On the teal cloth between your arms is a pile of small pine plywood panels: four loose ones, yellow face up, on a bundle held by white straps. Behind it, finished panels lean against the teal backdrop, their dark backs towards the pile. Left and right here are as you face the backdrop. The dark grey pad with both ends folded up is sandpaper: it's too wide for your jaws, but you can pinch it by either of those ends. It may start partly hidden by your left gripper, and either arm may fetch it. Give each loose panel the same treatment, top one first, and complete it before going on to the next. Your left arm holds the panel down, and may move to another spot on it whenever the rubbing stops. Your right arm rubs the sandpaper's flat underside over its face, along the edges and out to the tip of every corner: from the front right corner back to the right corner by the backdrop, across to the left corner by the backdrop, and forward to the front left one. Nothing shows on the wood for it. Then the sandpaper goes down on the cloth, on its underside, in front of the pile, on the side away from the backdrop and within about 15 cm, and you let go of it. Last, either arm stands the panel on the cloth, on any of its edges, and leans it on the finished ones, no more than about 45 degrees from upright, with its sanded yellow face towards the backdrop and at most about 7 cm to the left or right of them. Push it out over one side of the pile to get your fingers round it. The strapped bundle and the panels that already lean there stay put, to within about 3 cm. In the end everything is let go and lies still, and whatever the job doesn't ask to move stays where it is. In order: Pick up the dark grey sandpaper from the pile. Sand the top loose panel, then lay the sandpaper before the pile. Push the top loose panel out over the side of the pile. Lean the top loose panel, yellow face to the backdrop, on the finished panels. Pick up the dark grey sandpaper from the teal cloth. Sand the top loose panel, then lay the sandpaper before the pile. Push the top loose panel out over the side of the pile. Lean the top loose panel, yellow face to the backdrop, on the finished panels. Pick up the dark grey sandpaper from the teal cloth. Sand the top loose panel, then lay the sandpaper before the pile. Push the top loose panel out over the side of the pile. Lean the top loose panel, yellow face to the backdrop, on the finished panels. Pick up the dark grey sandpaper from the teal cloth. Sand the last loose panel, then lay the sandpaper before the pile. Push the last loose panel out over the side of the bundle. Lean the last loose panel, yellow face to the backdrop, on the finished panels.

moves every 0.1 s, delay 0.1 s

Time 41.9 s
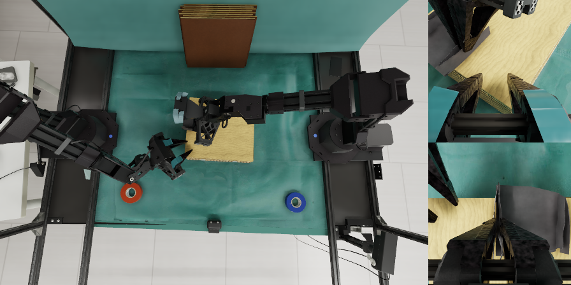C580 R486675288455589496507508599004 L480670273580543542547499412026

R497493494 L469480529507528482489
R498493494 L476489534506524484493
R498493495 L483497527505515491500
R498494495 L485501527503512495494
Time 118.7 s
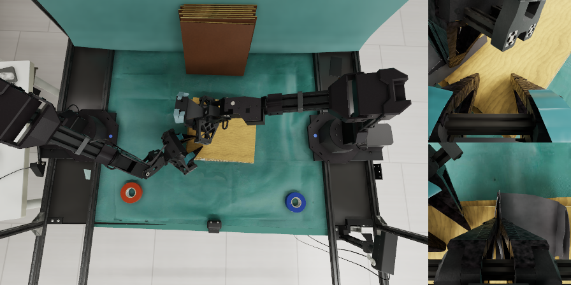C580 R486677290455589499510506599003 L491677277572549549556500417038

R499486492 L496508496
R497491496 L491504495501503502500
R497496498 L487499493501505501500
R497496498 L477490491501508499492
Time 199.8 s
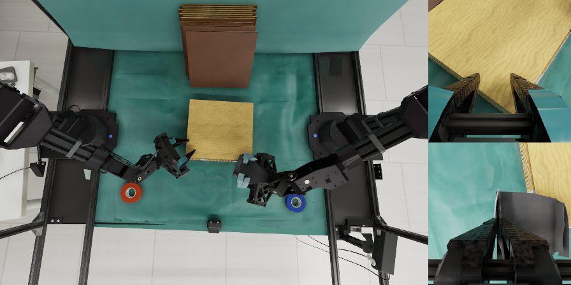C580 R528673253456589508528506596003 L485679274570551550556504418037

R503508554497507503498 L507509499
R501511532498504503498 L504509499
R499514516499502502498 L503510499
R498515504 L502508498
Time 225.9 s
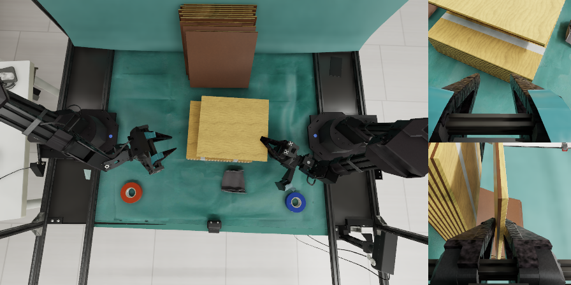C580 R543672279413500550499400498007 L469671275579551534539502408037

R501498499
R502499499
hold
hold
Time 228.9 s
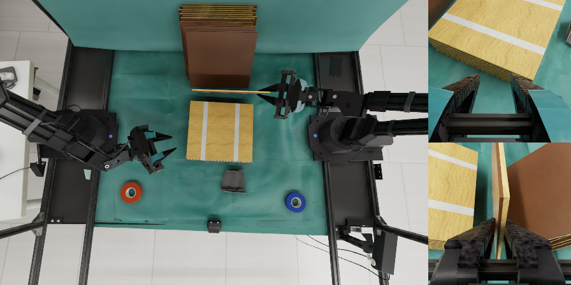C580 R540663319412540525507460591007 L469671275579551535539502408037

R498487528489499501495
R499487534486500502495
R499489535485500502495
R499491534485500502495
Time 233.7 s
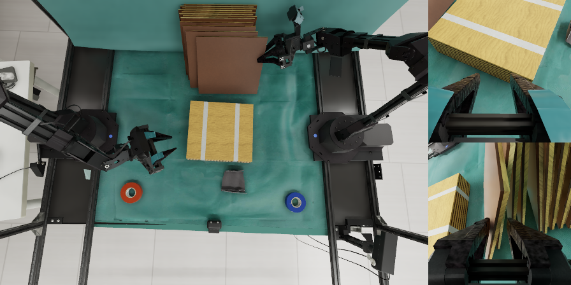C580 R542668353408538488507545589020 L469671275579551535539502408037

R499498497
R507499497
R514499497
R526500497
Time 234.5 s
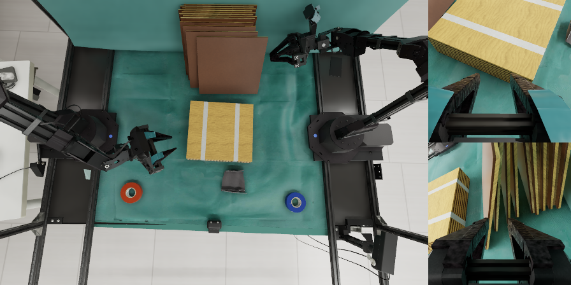C580 R557665352408537492510544589026 L469671275579551535539502408037

R504470449509498502506
R497472452508498502506
R495478458506498502500
R495487469503497501500
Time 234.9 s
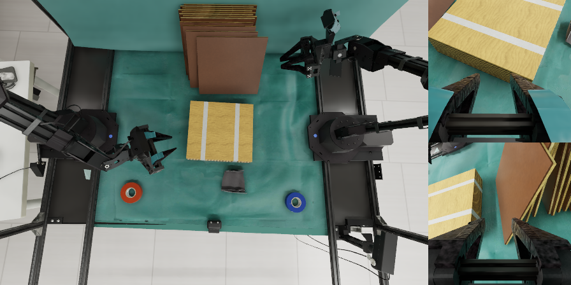C580 R559654339407536497509534594034 L469671275579551535539502408037

R495493477502497500500
R496498484
R496502488
R496504491498498499500
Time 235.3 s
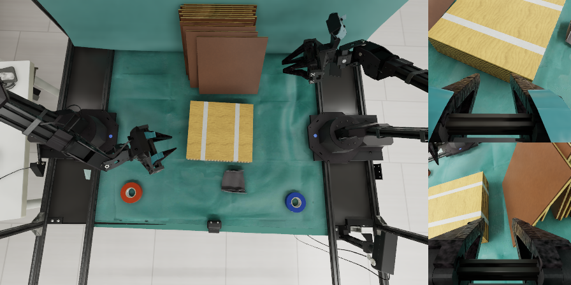C580 R558652335406535498509531595034 L469671275579551535539502408037

R496505492498498499500
R496504491498497500500
R496504491498497500500
R497503493
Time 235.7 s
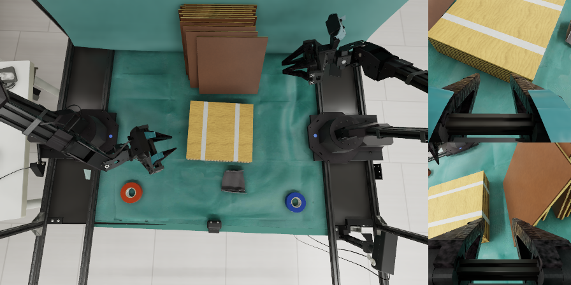C580 R558652334407535496508532594034 L469671275579551535539502408037

R498502496
R499501498
hold
hold
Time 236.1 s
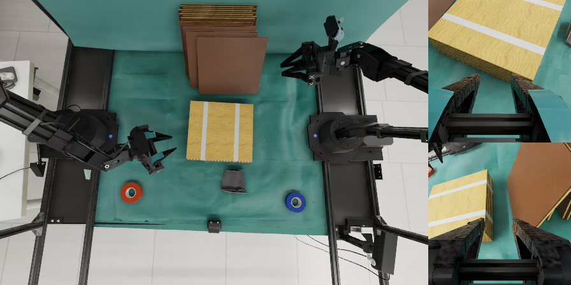C580 R558653333407535495507533594034 L469671275579551535539502408037

hold
hold
hold
hold
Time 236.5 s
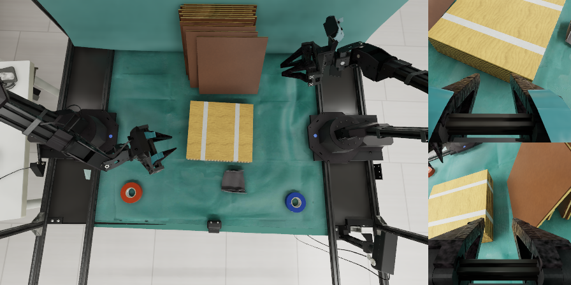C580 R558653333407535495507533594034 L469671275579551535539502408037

hold
hold
hold
hold
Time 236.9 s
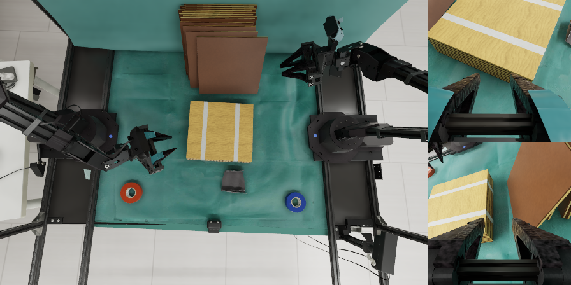C580 R558653333407535495507533594034 L469671275579551535539502408037

hold
hold
hold
hold
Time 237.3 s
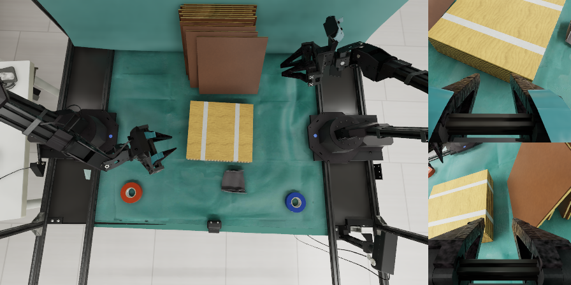C580 R558653333407535495507533594034 L469671275579551535539502408037

done
